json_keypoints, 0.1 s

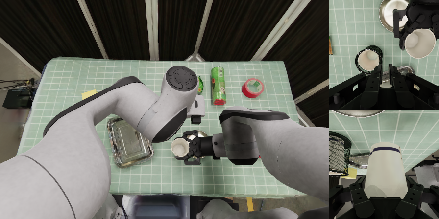R 261 -60 123, -5 87 -48, -100 -6 0, 62. L 344 -24 227, 2 2 -100, -100 -5 -2, 13. Camera 138 -2 876, 36 1 -93, 6 -100 1
{"right": {"points": [266.9, -165.3, 181.2, 302.0, -57.9, 123.4, 219.9, -62.8, 123.1]}, "left": {"points": [341.8, -26.1, 346.5, 327.5, -24.3, 226.3, 360.2, -22.8, 226.8]}}

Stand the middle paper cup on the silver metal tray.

{"right": {"points": [266.8, -165.3, 181.0, 301.7, -57.9, 123.2, 219.8, -62.8, 122.9]}, "left": {"points": [305.3, -42.5, 343.3, 293.0, -43.8, 223.3, 317.7, -42.4, 223.3]}}
